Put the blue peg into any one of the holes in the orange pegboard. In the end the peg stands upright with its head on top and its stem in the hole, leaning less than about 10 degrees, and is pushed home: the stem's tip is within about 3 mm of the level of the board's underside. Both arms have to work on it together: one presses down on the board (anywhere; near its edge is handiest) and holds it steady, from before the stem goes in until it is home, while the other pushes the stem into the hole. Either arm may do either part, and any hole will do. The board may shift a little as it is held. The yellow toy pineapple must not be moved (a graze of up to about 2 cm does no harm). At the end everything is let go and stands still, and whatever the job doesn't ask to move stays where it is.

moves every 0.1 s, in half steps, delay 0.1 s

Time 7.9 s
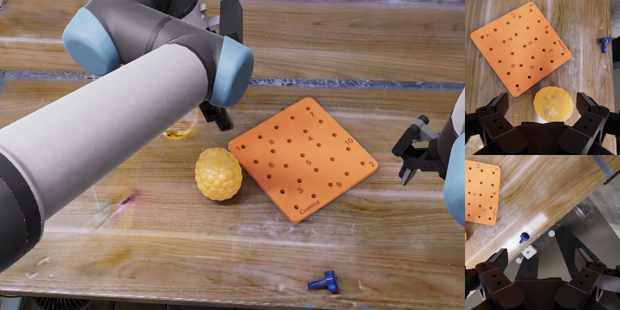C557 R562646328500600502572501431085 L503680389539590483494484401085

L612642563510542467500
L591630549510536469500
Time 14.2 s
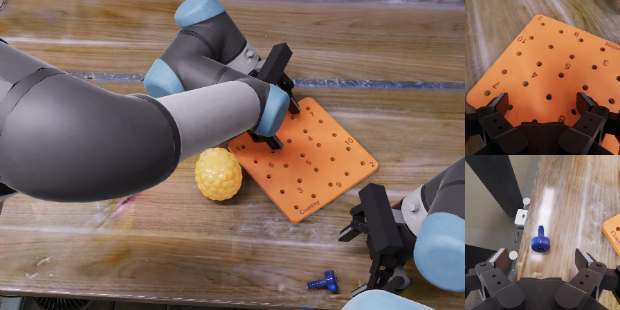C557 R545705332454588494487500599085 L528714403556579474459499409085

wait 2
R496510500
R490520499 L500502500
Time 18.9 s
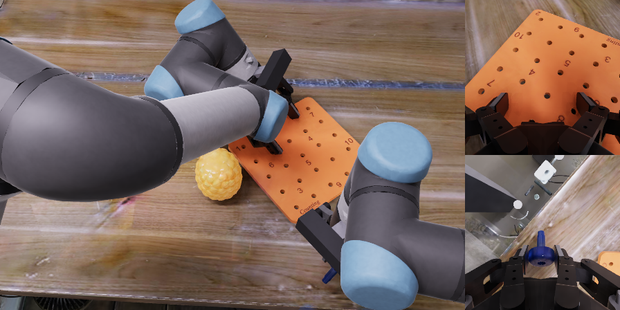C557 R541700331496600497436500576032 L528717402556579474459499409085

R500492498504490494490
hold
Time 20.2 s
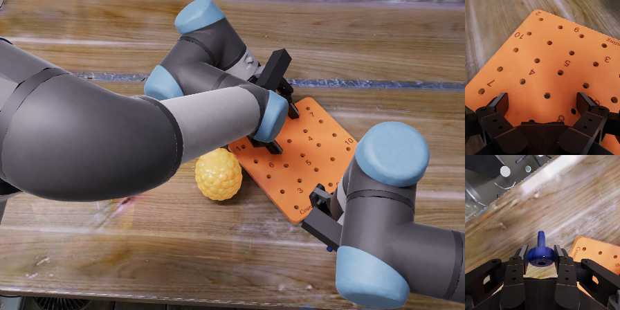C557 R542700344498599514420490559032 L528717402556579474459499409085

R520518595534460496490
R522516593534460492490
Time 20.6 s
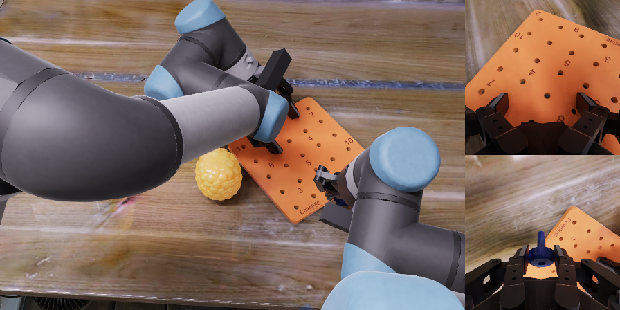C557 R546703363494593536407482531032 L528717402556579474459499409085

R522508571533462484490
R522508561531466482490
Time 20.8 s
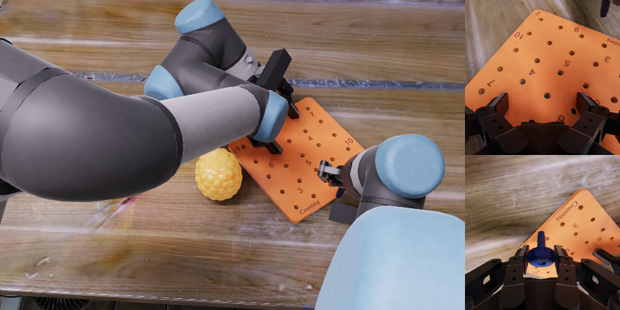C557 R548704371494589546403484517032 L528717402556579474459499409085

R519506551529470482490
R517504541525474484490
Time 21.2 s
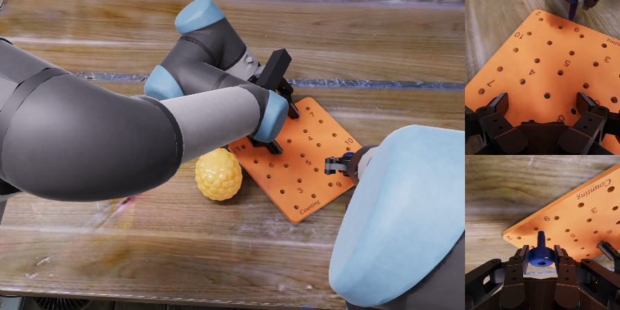C557 R552704380493580560400494496032 L528717402556579474459499409085

R507502512509490491490
R502502504504496498490
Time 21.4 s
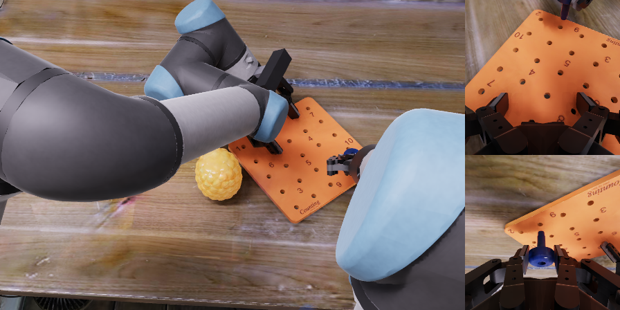C557 R553705382493577563400498491032 L528717402556579474459499409085

hold
hold
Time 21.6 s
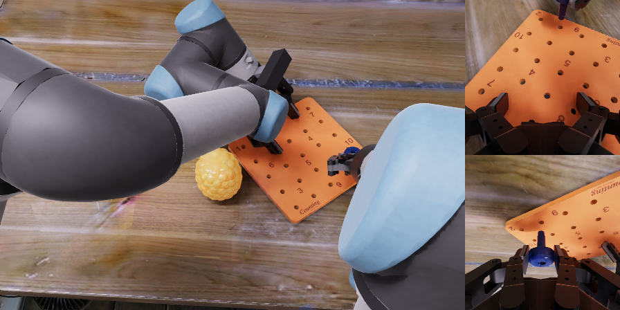C557 R553705382493576564400499490032 L528717402556579474459499409085

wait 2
R500504500
R500506500 L500502500
R500506500
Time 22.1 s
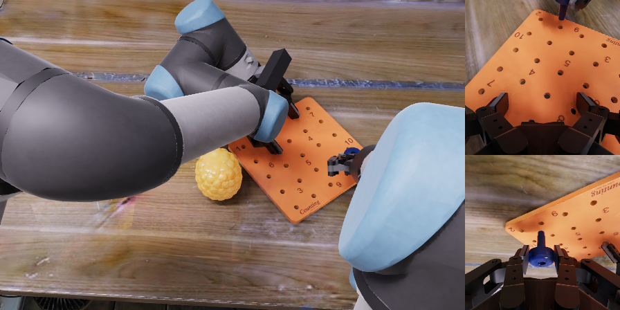C557 R553705382493577564400499490032 L528717402556579474459499409085

R500504500 L500504500
R498506498 L500504500
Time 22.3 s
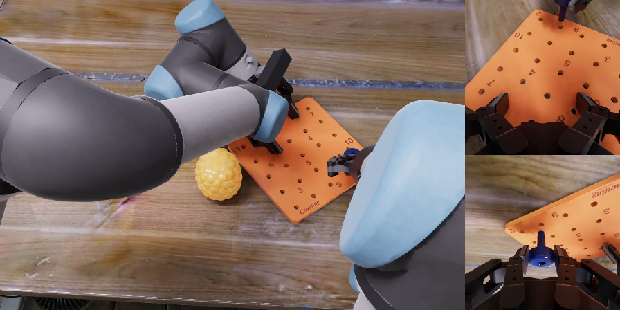C557 R553705382493577564400499490032 L528717402556579474459499409085

R498506498 L500504500
R498504498 L500504500
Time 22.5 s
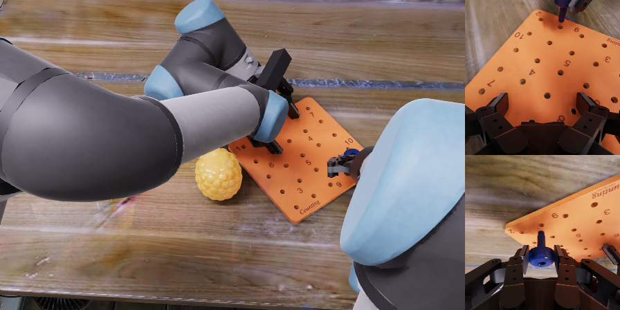C557 R553706382493577564400499490032 L528717402556579474459500409085

R500504500 L500506500
R500504500 L500506500
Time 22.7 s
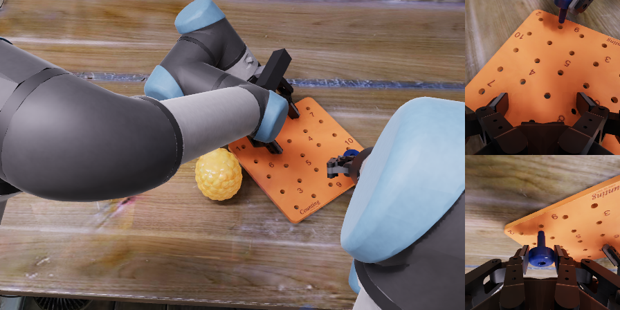C557 R553706382493577564400499490032 L528717402556579474459500409085

R498506500 L500506500
R498506500 L500504500
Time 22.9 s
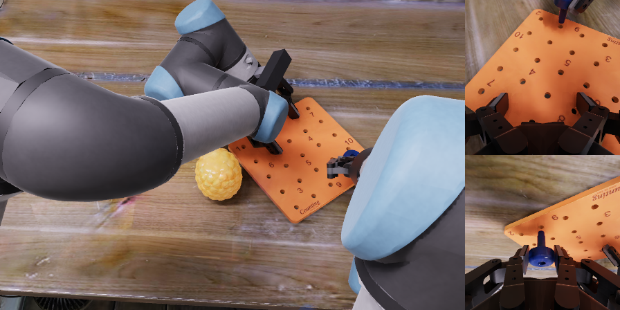C557 R553707382493577564400499490032 L528717402556579474459500409085

R498504500 L500504500
R500504500
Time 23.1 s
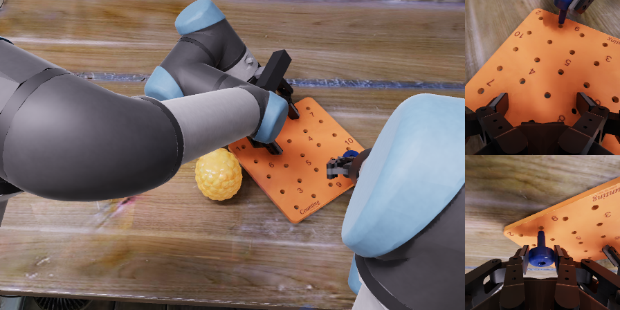C557 R553707382493577564400499490032 L528718402556579474459499409085

R500504498 L500504500
hold
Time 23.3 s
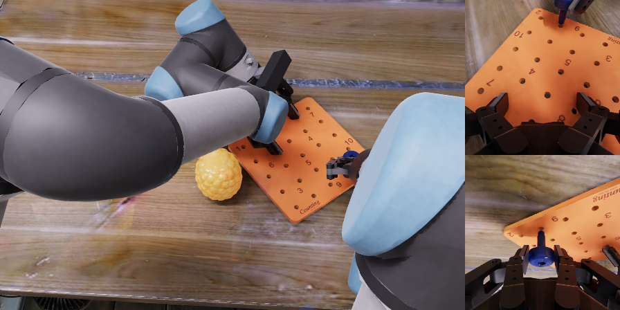C557 R553707382493577564400499490032 L528718402556579474459499409085

R498504500
R498504500
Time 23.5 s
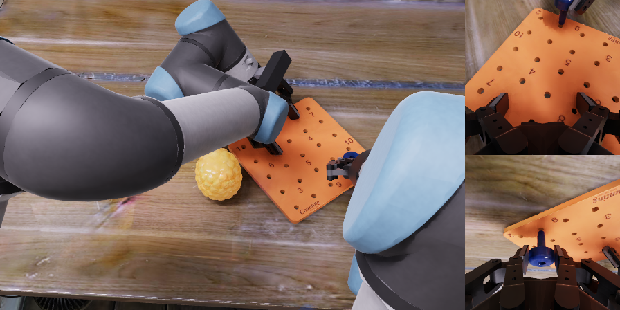C557 R553708382493577564400499490032 L528718402556579474459500409085

hold
hold
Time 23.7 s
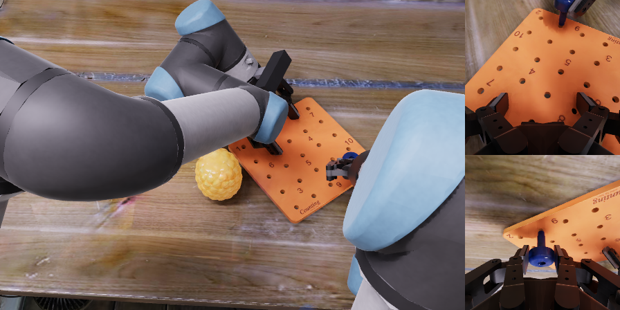C557 R553708382493577564400499490032 L528718402556579474459500409085

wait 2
R500504500
R500506500
R500506500
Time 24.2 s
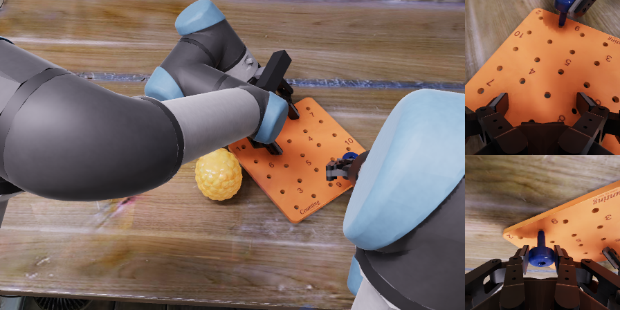C557 R553709382493577564400499490032 L528718402556579474459500409085

R500504500
R500504500
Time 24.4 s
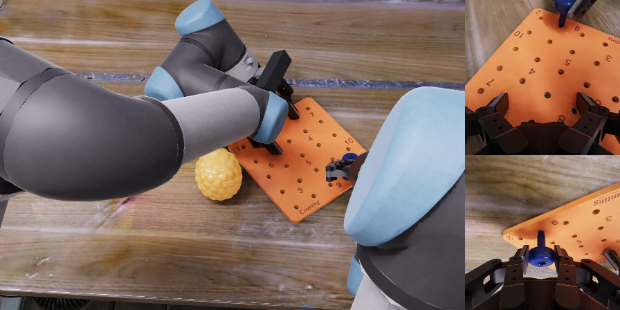C557 R553709382493577564400499490032 L528718402556579474459500409085

R500506500
R500506500
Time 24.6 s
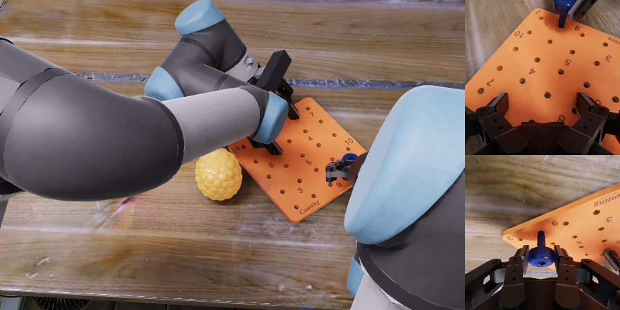C557 R553709382493577564400499490032 L528718402556579474459500409085

R500506500
R500504500
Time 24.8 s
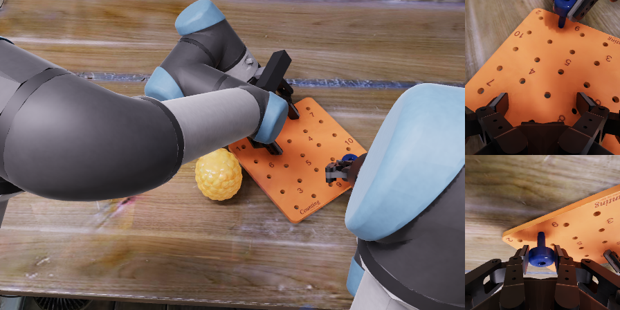C557 R553710382493577564400499490032 L528718402556579474459500409085

R500506500
R500506500
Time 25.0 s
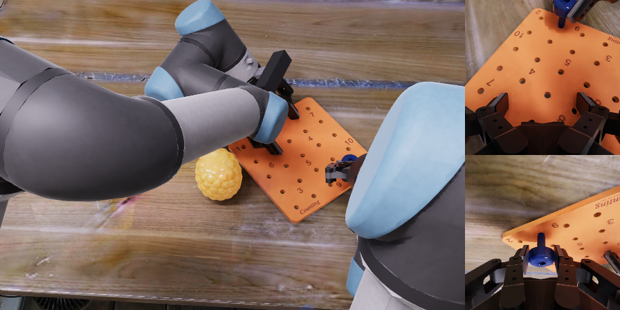C557 R553710382493577564400499490032 L528718402556579474459500409085

R500506500
R500504500
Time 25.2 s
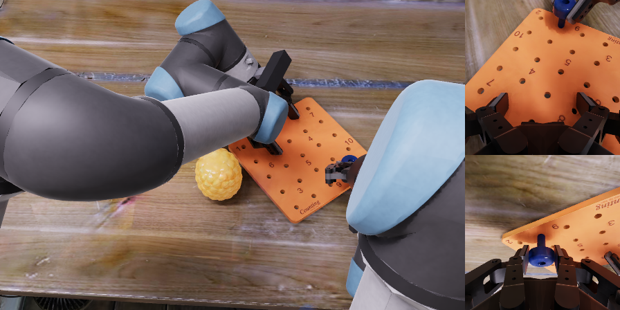C557 R553711382493577564400499490032 L528718402556579474459500409085

R500504500
R500506500
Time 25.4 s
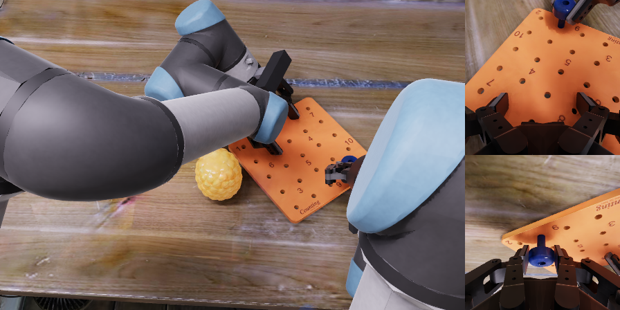C557 R553711382493577564400499490032 L528718402556579474459500409085

R500504500
hold
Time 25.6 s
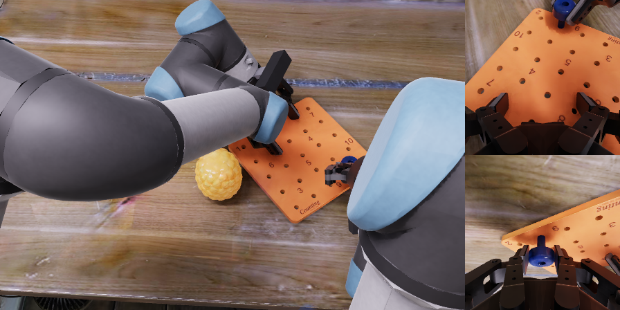C557 R553712382493577564400499490032 L528718402556579474459500409085

hold
hold
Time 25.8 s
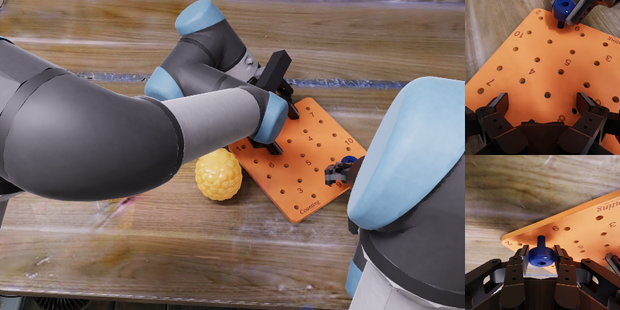C557 R553712382493577564400499490032 L528718402556579474459500409085

R500502498500500500515 L500498500
R500500498500500500515 L500494500
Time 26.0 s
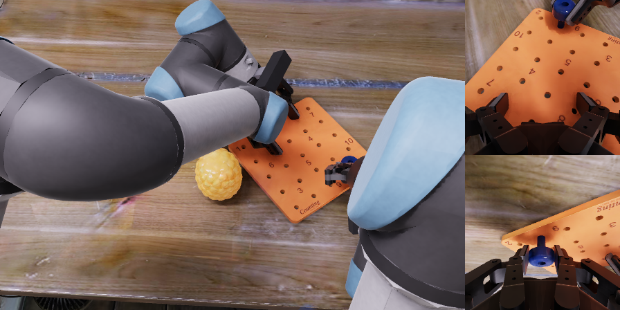C557 R553712382493576564400499490032 L528718402556579474459500409085

R500500498500500500536 L500488500
R500498500500500500530 L500480500
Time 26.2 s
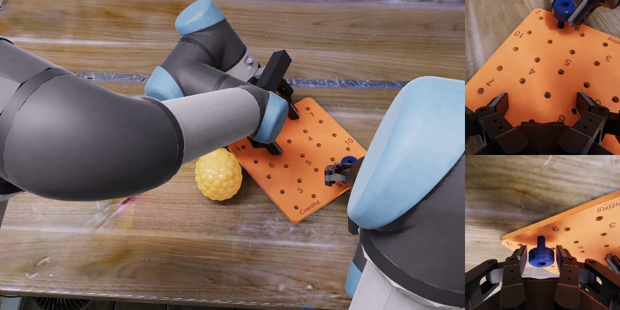C557 R553712382493576564400499490038 L528718402556579474459499409085

R500494500500500500536 L500474502
R500490498500500500524 L502472502
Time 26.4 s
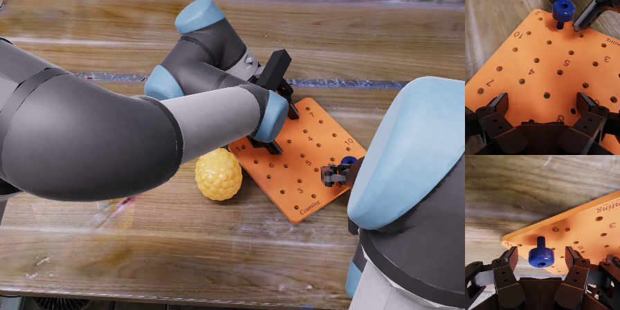C557 R553712382493577564400499490065 L528717402556579474459499409085

R502480496500500500515 L502470504
R502474494 L502468504
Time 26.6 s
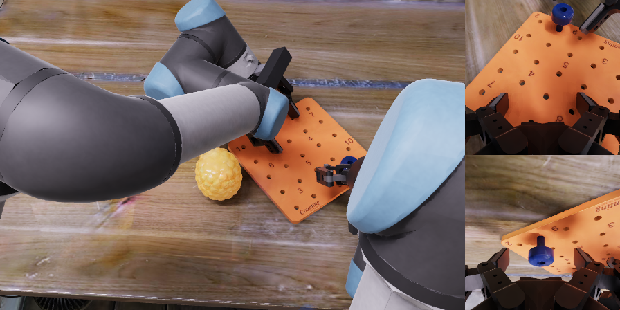C557 R553711382493577563400499490083 L528716402556579474459498409085

R502468492 L500468504
R502468492 L500468504
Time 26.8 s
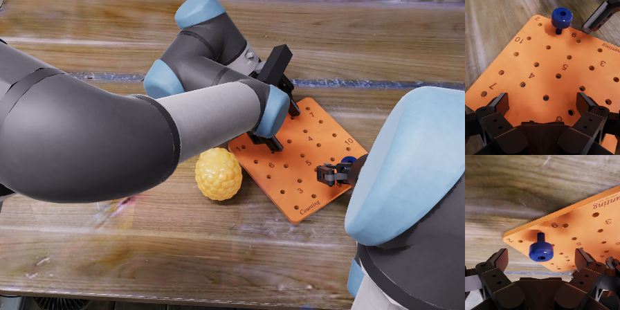C557 R553709381493577563400499490085 L528714402556579474459498409085

R502468492 L500466504
R502468492 L502466506
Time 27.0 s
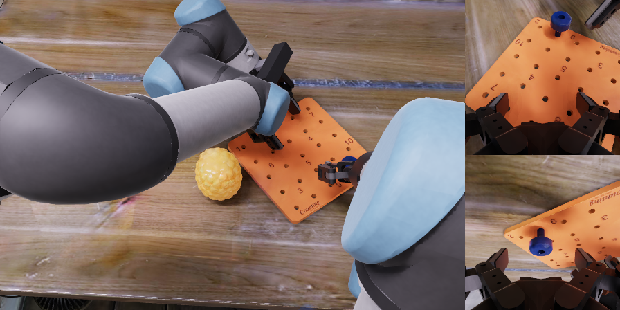C557 R553706380493577563400499490085 L528712402556579474459498409085

R502466492 L502466506
R502466492 L502466506
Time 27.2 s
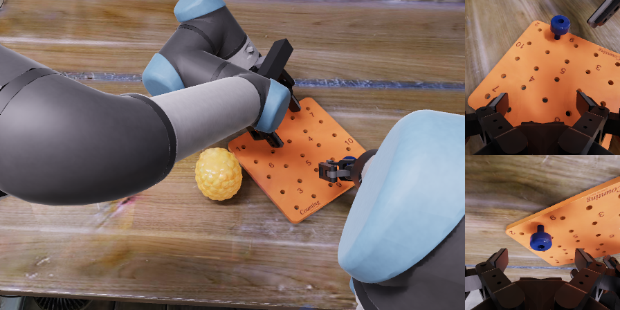C557 R553704380493577563400499490085 L528711402556579474459498409085

R502478494 L500472504
R502490498 L500480504
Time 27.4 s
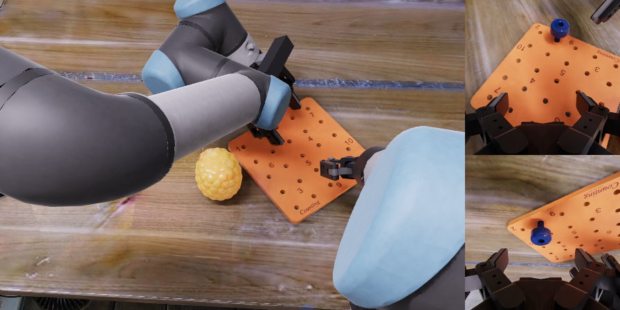C557 R553701379493577563400499490085 L528709402556579474459498409085

L500486504
L500486504
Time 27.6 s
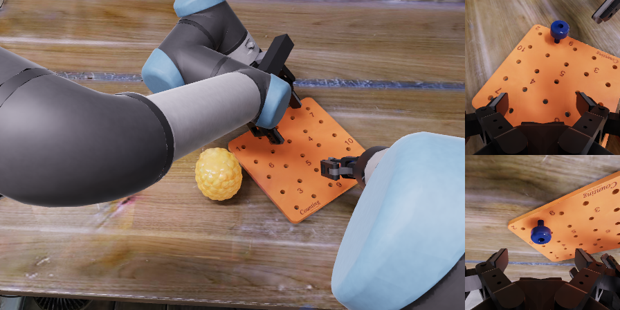C557 R553701379493577563400499490085 L528708402556579474459498409085

L500486504
L500490504
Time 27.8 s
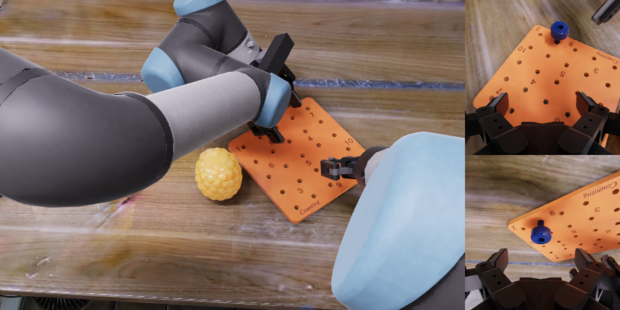C557 R553701379493577563400499490085 L528708402556579474459499409085

L500496502
hold
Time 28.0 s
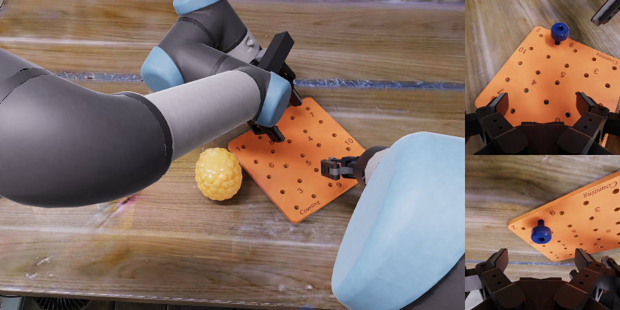C557 R553700379493577563400499490085 L528707402556579474459499409085

hold
hold
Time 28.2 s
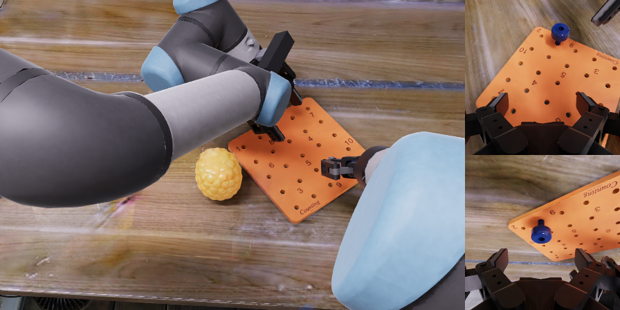C557 R553700379493577564400499490085 L528707402556579474459499409085

hold
hold
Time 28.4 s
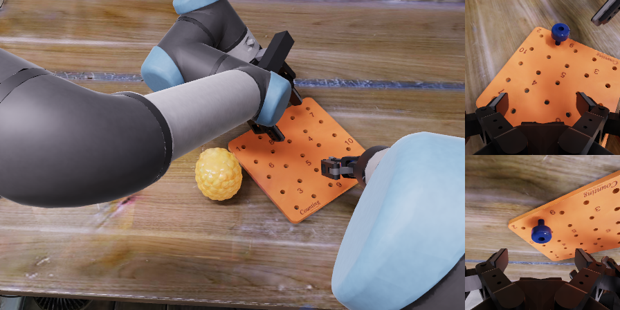C557 R553700379493577564400499490085 L528707402556579474459499409085

hold
hold
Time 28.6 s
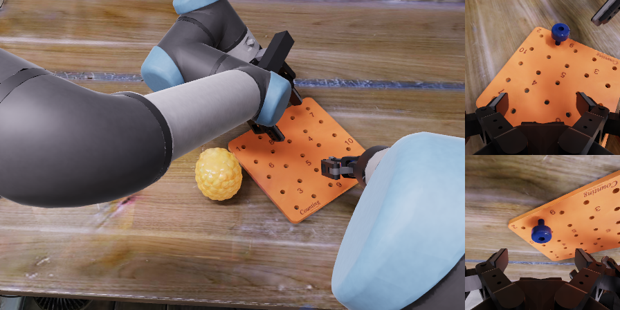C557 R553700379493577564400499490085 L528707402556579474459499409085

hold
hold
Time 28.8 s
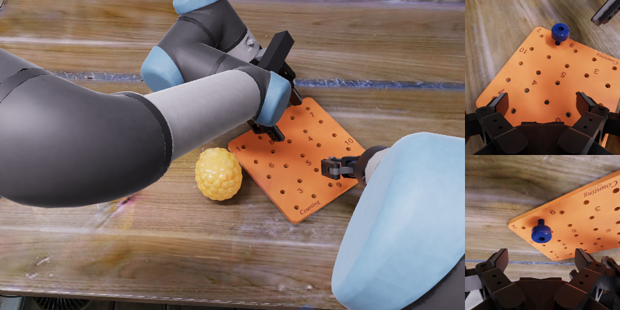C557 R553700379493577564400499490085 L528707402556579474459499409085

hold
hold
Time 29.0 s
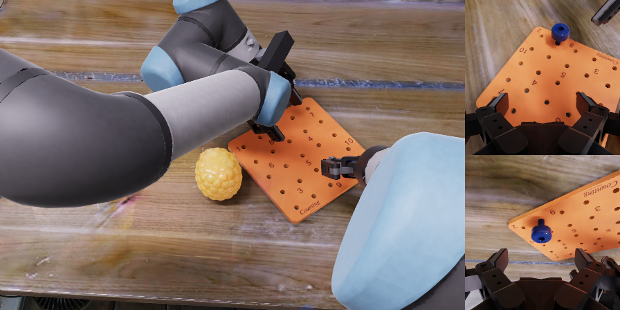C557 R553700379493577564400499490085 L528707402556579474459499409085

hold
hold
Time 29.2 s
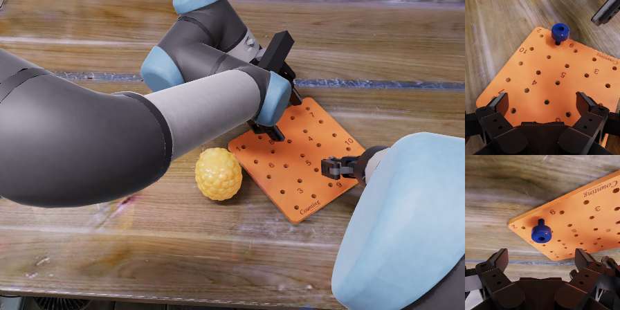C557 R553700379493577564400499490085 L528707402556579474459499409085

done
